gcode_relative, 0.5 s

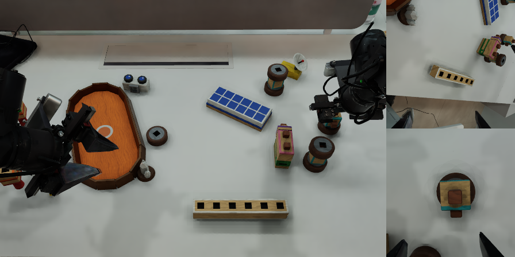R 496 -311 91, 33 0 -94, 3 -100 2, 63. L 301 156 230, 35 -57 -74, 39 -63 67, 54. Camera -1 3 698, 61 1 -79, 0 -100 -2

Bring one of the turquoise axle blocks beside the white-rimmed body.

T1 G91 G1 X8.2 Y-8.2 Z-5.6 A0.4 B-0.7 C-2.6 S63.7
T2 G91 G1 X0.0 Y0.0 Z0.0 A0.0 B0.0 C0.0 S53.9
